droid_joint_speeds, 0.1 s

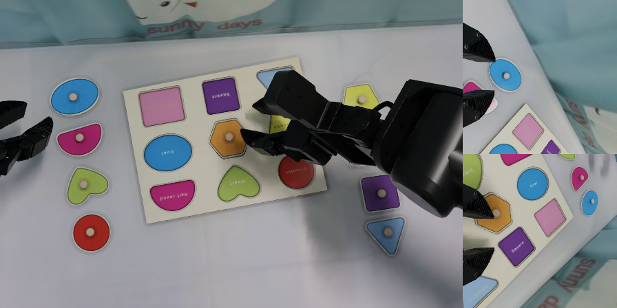R joints -12 -36 51 -104 -23 40 7, 361 -38 53, 36 52 -77, 82 -57 0, 37. L joints 10 50 -11 -105 24 34 -24, 406 290 104, 50 -41 -76, -64 -77 0, 37. Camera 157 34 952, 18 -3 -98, -16 -99 0

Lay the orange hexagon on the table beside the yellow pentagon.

[-0.02, 0.14, 0.08, 0.06, 0.05, 0.03, -0.07, 0.64, 0.00, 0.00, 0.00, 0.00, 0.00, 0.00, 0.00, 0.64]
